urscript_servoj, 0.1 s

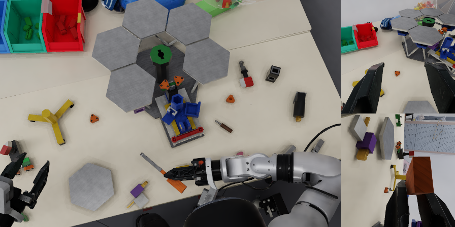R joints -48 -59 73 -25 -40 -9 -8, 194 48 101, 14 97 -21, 1 21 98, 10. L joints -2 70 60 -5 -42 57 -71, 254 302 266, 82 -51 -26, -52 -85 1, 46. Camera 83 70 929, 30 -7 -95, -22 -98 0
servoj([-0.8454, -1.0213, 1.2678, -0.4380, -0.6913, -0.1641, -0.1381]) # right
rq_move(224) # right
servoj([-0.0330, 1.2305, 1.0464, -0.0804, -0.7359, 0.9948, -1.2335]) # left
rq_move(111) # left

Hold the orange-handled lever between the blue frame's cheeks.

servoj([-0.7851, -1.0505, 1.2174, -0.4437, -0.6554, -0.1209, -0.1678]) # right
rq_move(255) # right
rq_move(113) # left
